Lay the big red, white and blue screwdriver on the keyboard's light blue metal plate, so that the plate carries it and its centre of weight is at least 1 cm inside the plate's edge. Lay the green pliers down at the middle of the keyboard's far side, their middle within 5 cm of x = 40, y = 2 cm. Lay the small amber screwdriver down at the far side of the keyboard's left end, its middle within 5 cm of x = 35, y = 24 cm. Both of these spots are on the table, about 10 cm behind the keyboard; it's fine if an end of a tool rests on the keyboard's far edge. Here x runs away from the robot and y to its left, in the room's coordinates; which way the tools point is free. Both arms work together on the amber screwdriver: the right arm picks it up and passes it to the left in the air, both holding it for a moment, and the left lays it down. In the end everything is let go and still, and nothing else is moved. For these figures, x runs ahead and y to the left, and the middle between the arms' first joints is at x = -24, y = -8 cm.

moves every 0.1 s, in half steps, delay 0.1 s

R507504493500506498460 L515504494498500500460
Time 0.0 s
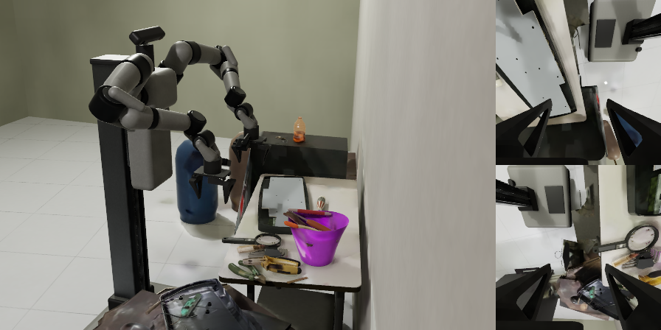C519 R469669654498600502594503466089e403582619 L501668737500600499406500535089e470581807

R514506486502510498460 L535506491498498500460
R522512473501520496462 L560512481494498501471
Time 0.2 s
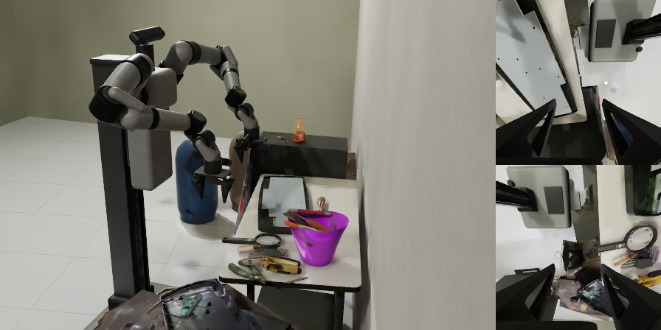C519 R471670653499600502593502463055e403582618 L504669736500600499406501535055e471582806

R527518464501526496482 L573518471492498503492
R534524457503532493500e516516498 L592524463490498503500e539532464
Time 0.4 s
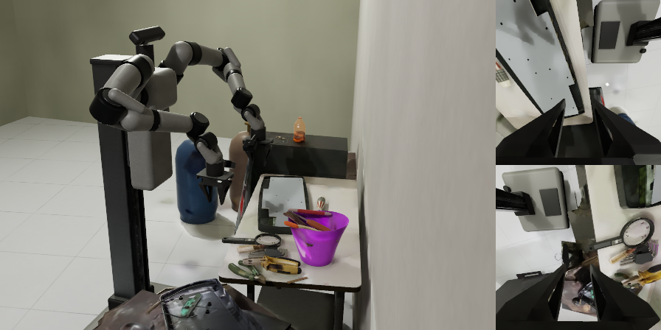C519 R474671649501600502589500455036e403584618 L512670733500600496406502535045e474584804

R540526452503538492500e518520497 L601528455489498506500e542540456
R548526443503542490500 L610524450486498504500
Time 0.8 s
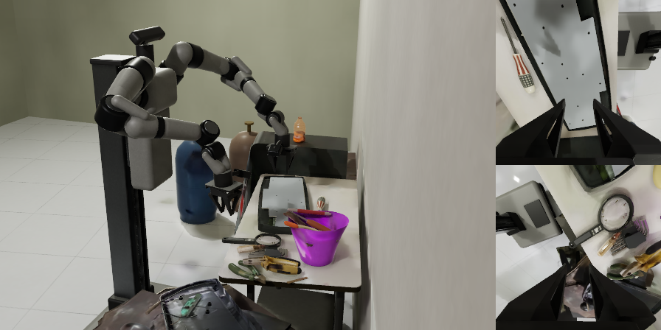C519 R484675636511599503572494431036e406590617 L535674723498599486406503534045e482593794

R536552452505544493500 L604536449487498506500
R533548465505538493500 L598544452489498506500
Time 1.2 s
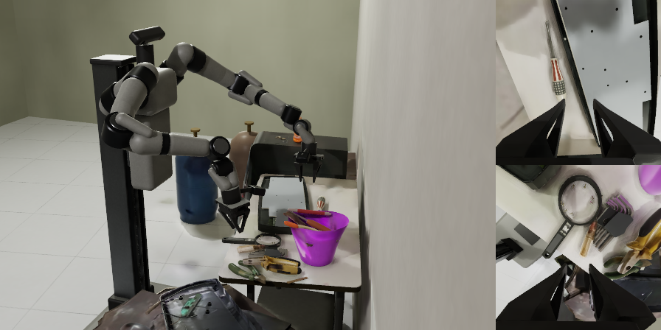C519 R492684626518598501548492412036e409602618 L557681714496597477406504533045e489605778

R514538488504522497500 L544556469491500505500
R509524495504514497500 L525542480495500505500
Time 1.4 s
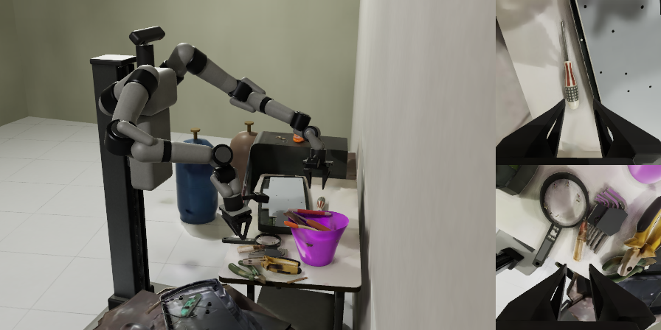C519 R493688624519598500540493409036e410607618 L562686711495596474406504533045e490609770

R508514497502508498500 L512528488
R504506501 L505514495
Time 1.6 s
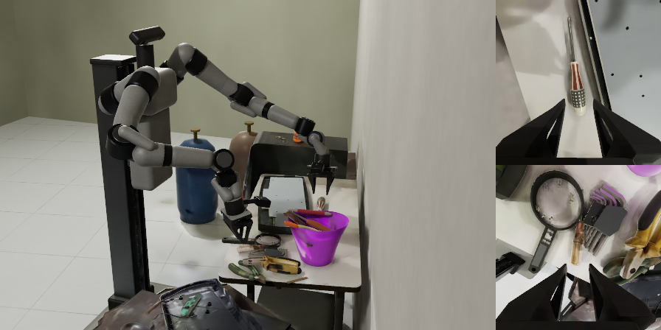C519 R493690623519598500537493408036e410609619 L563689709494596473406503534045e491610765

R505502503 L502506502
R505500503 L501504508
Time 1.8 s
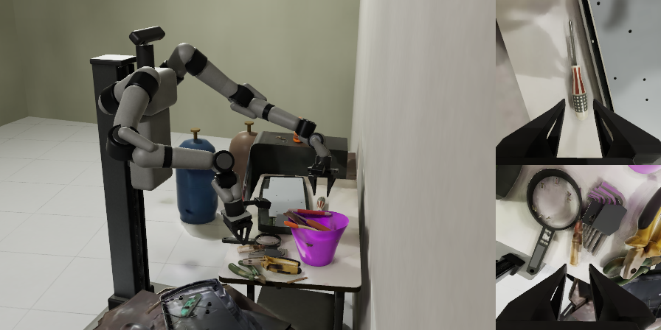C519 R494690623520598500537493407036e410609619 L564689709493596472406503534045e491611764

R505498503 L501504508
R503500504 L501504508
R505498503 L501504508
R504498501 L501504508
R504498501 L501504508
L501502508
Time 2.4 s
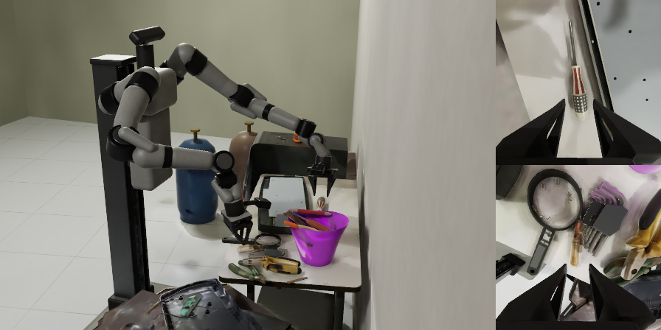C519 R494690623520598500537493407036e411609619 L564690709493596472406503534045e491611764

R502498502 L501502506
L501502504
R502498502
R504498501 L501502504
L501502504
hold
R503512504504504501500 L500512498498494500500
R503524504507508503500 L497524494496490503500
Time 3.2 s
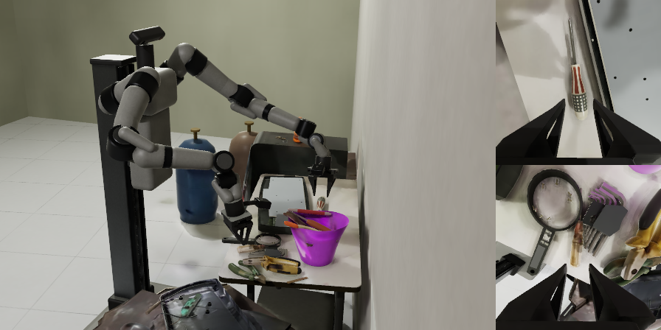C519 R494690623520598501536493407036e411610619 L564690709493596472406503533045e491611764

R499530506507508503500 L495532491495490505500
R495530509507508503500 L494530489495490505500
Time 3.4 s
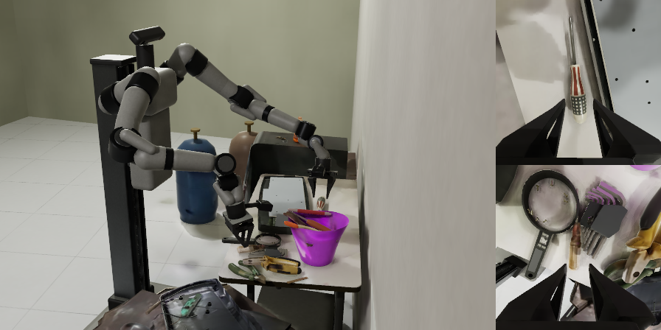C519 R494693623519598502533496406036e412612620 L563694709492595471404501529045e491613763

R497526505505508503500 L499522490494490503500
R498524502503506504500 L501520492494492501500
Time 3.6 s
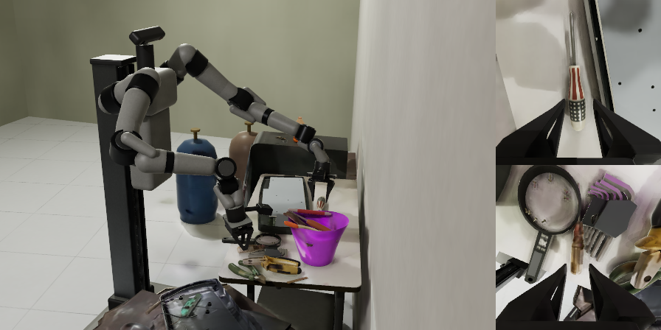C519 R494696624518598503531498405036e412614621 L562696708491594468404500526045e490614761

R498520502503504504500 L502518498496494501500
R498516502502504502500 L500516498498494500500
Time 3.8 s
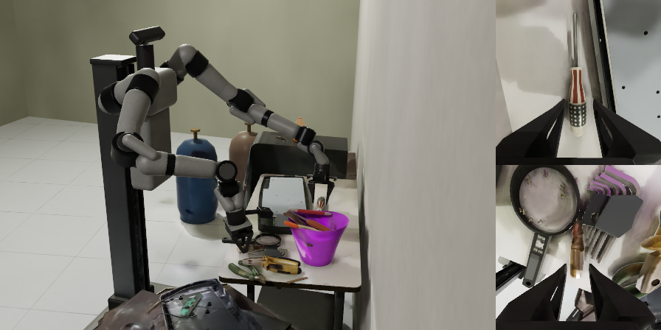C519 R494698624517598504529499404036e413615621 L563698708492594467403500523045e490615761

R498510500502504502464 L501508496498496500460
R498506500500502500464 L503500493498500500460
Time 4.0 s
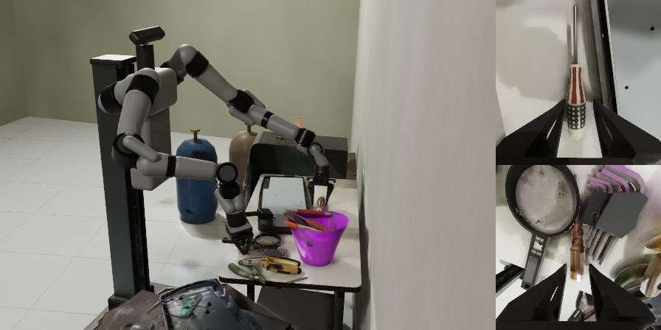C519 R494699624517598505528500404022e413616621 L562699708492594466402499522031e490615760

R498502502500500500479 L502500498500500500470
R496502503500500502480 L500500498500500498471
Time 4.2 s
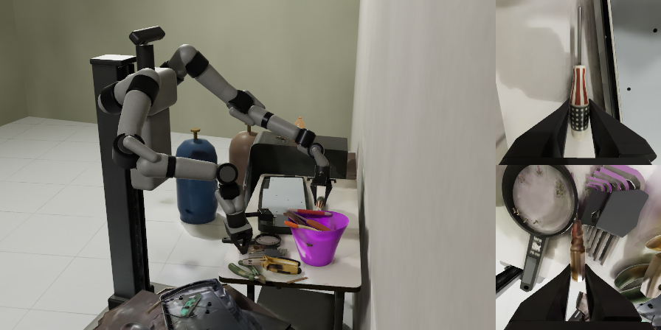C519 R494699624517598504527500404021e413616621 L563699708492594466402499521030e490615759

R496504503500500502480 L502498498500500498472
L499498494500502498472
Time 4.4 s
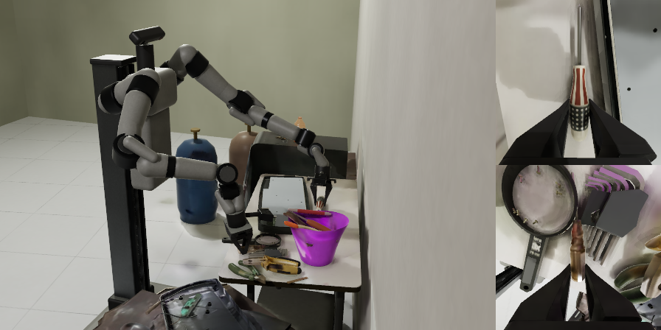C519 R494699624517598504527500404021e413616621 L563699708492594466402500522030e490615759

R484500498 L499484494
R469500494 L499468496
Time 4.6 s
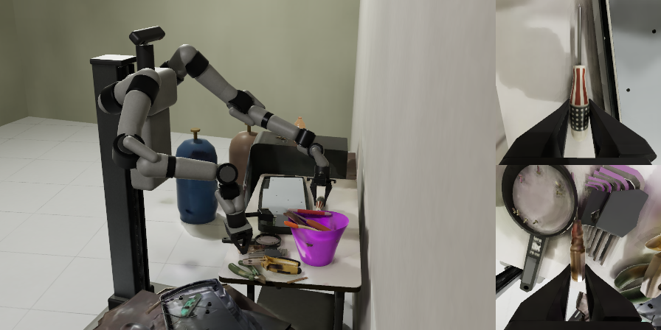C519 R494699624517598505527500404021e412616621 L562699707491594467403499523030e490615760

R456502488 L502452498
R453500484 L505444503
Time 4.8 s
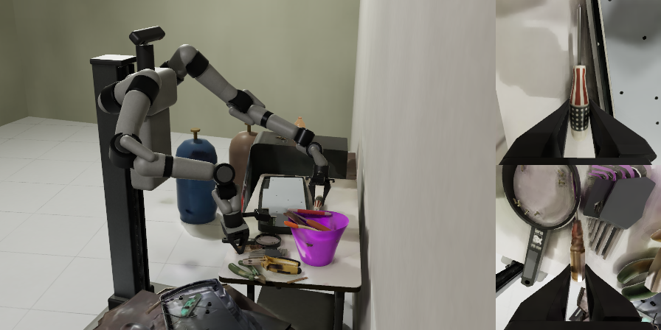C519 R490699623516599505527500404021e409614620 L561696707492594466403499522030e490615763

R454496486 L498432502
R456492486 L492428501
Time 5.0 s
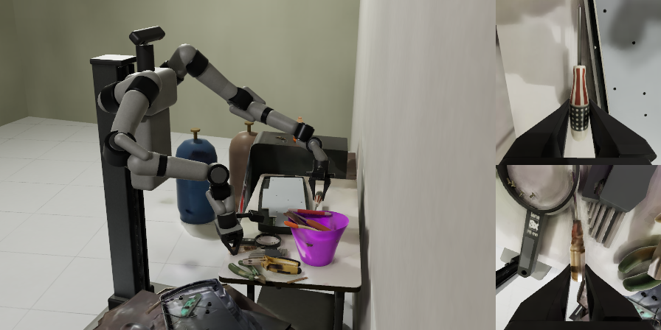C519 R485698622516599505527500404021e406612619 L561690707492594466402500522030e490612767

R470466488 L494444503
R485442492 L499464504
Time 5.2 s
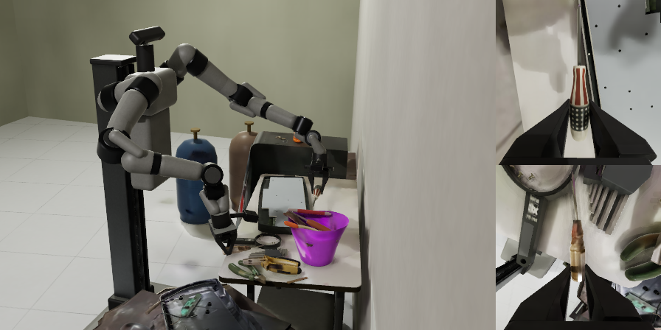C519 R481697621515599505527501404021e403609617 L560684707493594466403500523030e490610770

R497428494 L496484503
R499426490 L495492497
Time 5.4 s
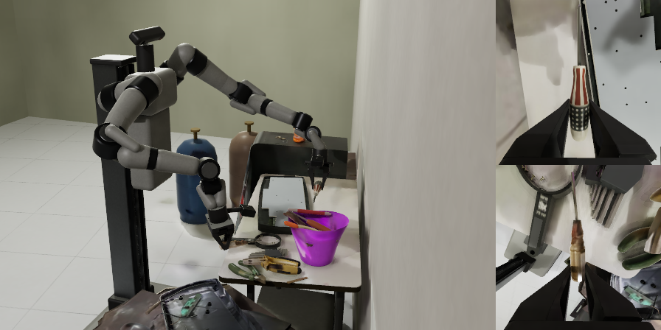C519 R481690621516598506527501404021e401605616 L560683708493594466402500522030e490609772

R497446492 L499494496
R497464494 L499494496
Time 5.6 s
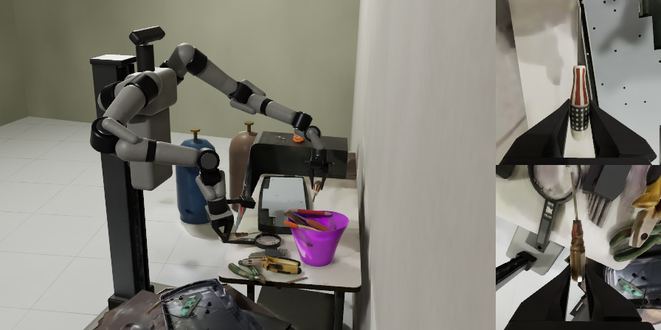C519 R481684620517598505527501404021e400602616 L560683708493594466402500522030e490609772

R497484496 L499494496
R500492498 L499494496
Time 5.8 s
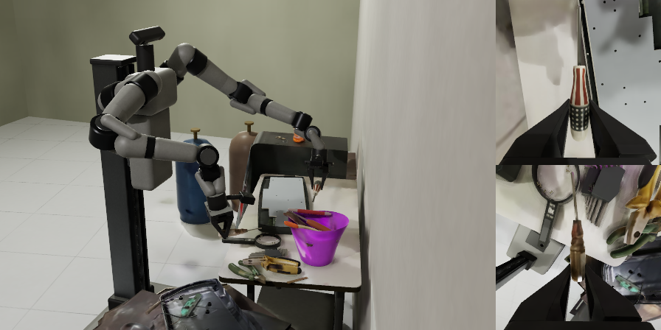C519 R480682620516599505527501404021e400600615 L560683708493594466402500522030e490609772

R502494500 L499494496
R502494500 L499494496
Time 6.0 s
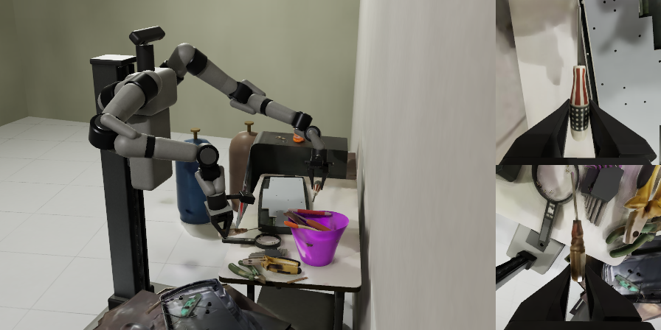C519 R480682620516599505527501404021e400600615 L560683708493594466402500522030e490609772

R502494500 L499494496
R502494500 L500494498
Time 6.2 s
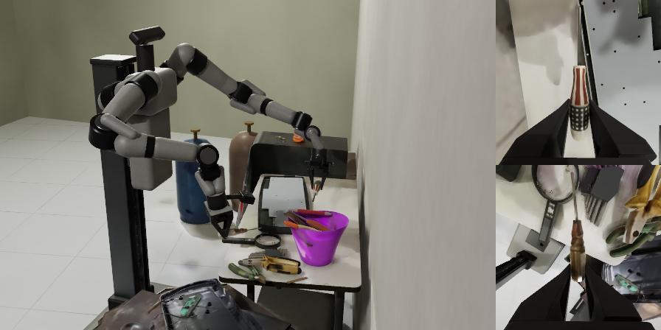C519 R480682620516599505527501404021e400600615 L560682708493594466403500522030e490609772

R502494500
hold
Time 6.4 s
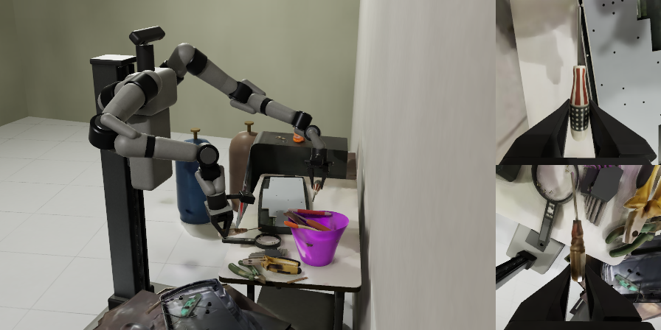C519 R480682620516599505527500404021e400600615 L560682708493594466403500522030e490609772

hold
hold
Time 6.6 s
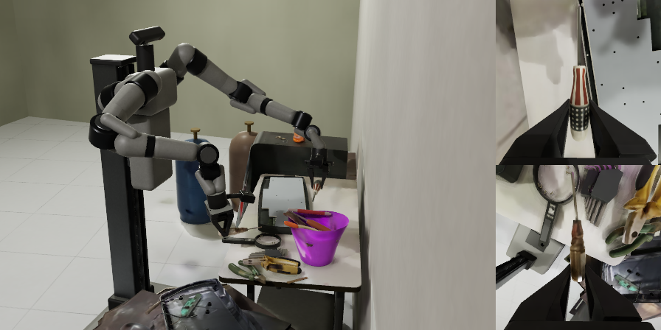C519 R480682620516599505527500404021e400599615 L559682708493594466403500522030e490609772

hold
R508490513505500495490 L493500507
R516482524509500493490 L484498516
R531468544516498488490 L472500532
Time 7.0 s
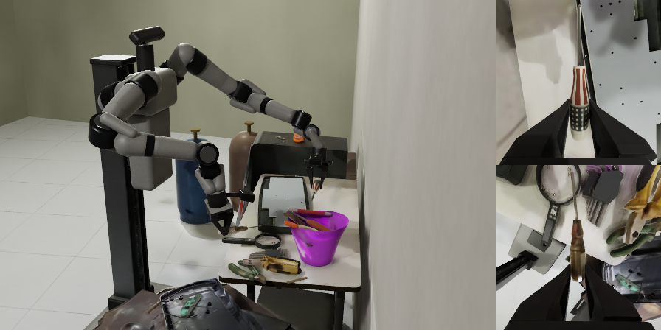C519 R481680622518598508527503404021e400599615 L557681708492594466403500523030e490608775

R541458561524498482490 L466500545
R553442577531496477490 L454502563
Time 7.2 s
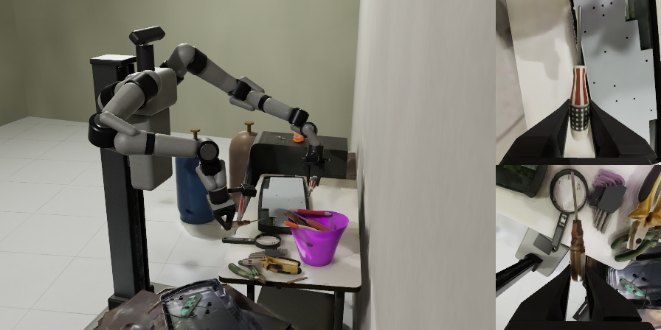C519 R485676629523596516528510404021e400598615 L554679711492594466403500524030e488606781

R559436585535498475490 L446502574
R562438592542498470490 L443500579
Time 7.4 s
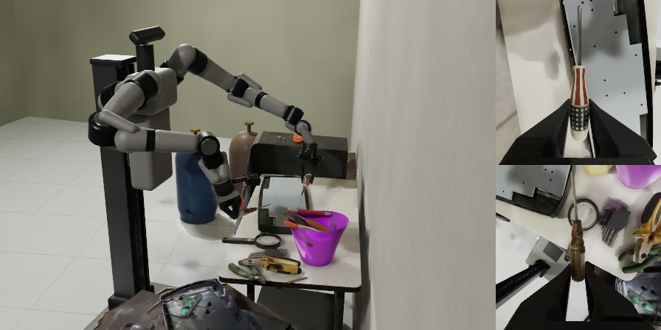C519 R491669637531591527529518406021e400598615 L548679717492593465403500524030e485604788

R562442594548496467490 L444500577
R553456589550496469490 L453506565
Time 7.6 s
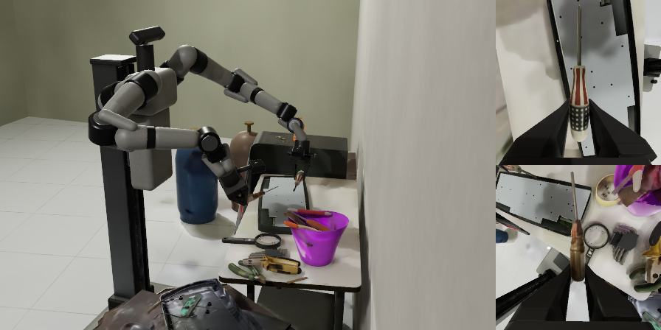C519 R498661646542581542534529410021e399598615 L542678724492593465403500524030e482601796

R544468585550496471490 L460512558
R542474581552496470490 L470520543
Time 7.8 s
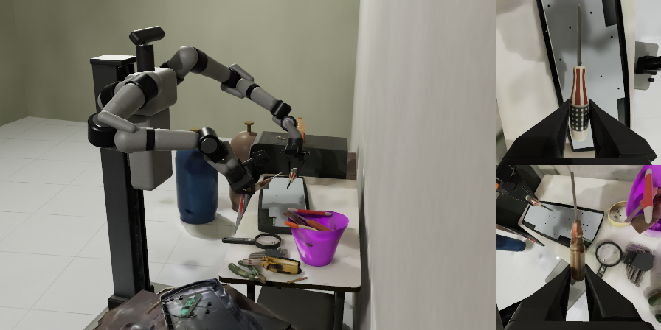C519 R503658654549568554538539416021e399600615 L538679730492594466402500522030e479598800

R542474579554496468490 L474526530
R539480573554498468490 L482536519
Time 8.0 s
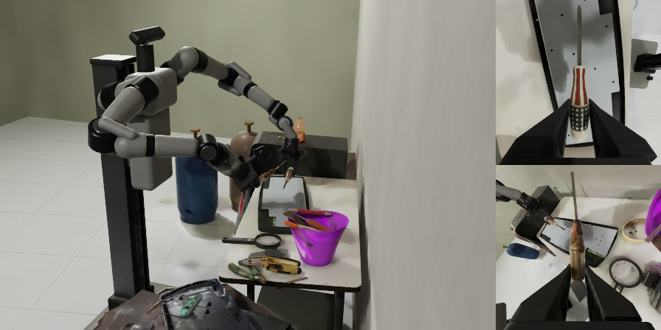C519 R507654662555550567546549425021e399606616 L536682734493594467402500521030e477597803

R538484565552498468490 L485542508
R537484563550498469490 L493538507
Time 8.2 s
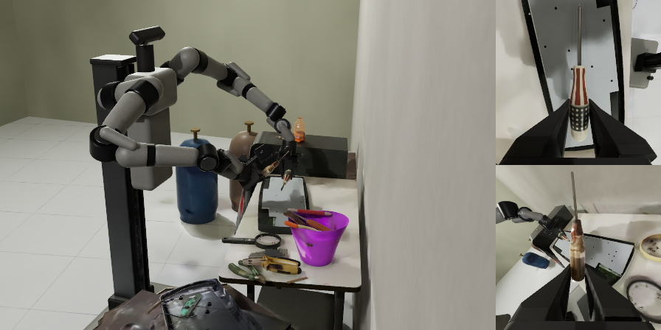C519 R511652669559531574552556436021e399613618 L533685734492594466402499522030e476598803

R537482561548498469490 L499532508
R530484554541498476490 L503526506
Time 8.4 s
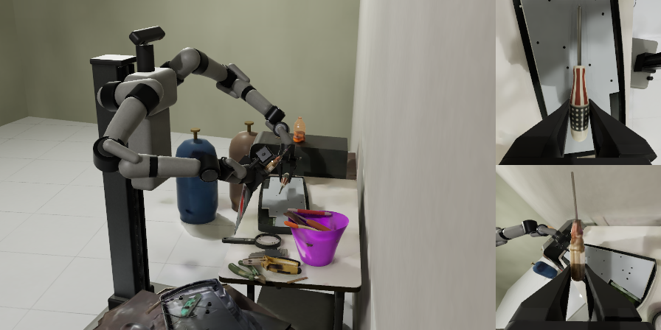C519 R516649674561511578559560445021e401622621 L533688736492594467402499521030e476599803

R523488545532498481490 L502524502
R515494532520498485490 L502522498
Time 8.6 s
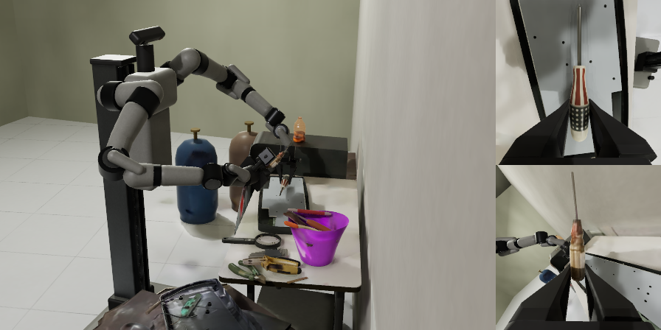C519 R518647678561499579563561452021e402628625 L533690736492594467402499521030e476600803

R509498521515498490490 L504520499
R504504512507500495490 L504514499500500498517
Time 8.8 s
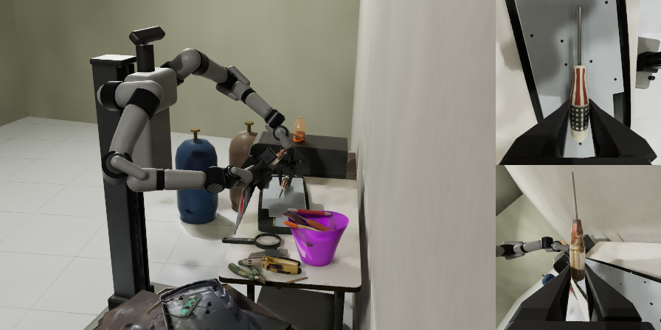C519 R519646680561493579565561456021e403631627 L533691736491594467402499522030e476601803

R501504506 L502508500500500500517
R499506504 L504504499500500498516
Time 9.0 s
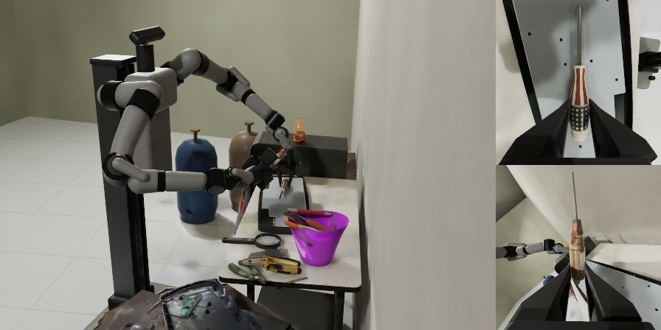C519 R520646681561491579566561456021e404632627 L533692736491594467402499522043e476602803

R497506505 L504504501
R497506505 L503504504
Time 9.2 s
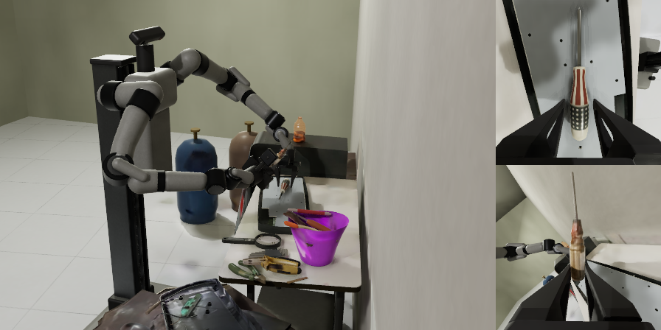C519 R520646681561491579566561456021e404632627 L533692736491594466402499522046e476602803

R499508504 L505504503
R498508502 L504504501
R499506504 L502488500
R497504505 L502472502
R499504504 L501446496496500503500
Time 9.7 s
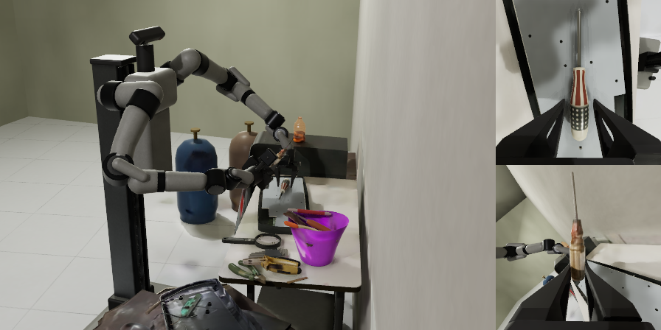C519 R520646681561491579566561456021e404632627 L532690735491594466403499522046e476600803

R498506502 L505424493496498503500
R498506502 L501416467484492514500
